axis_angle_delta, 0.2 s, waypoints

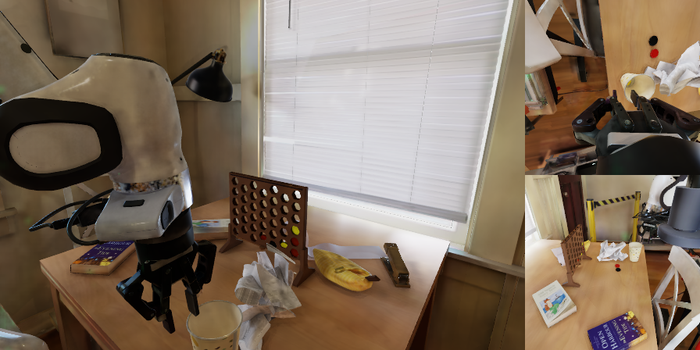R 358 -162 148, 11 -1 -99, 99 -1 11, 37. Camera 181 -494 446, 70 67 -24, 70 -72 1

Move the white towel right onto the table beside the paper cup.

position: 0.4 -0.4 -0.6; rotation: 0.02 -0.96 -0.26 0.8; gripper: 3.7
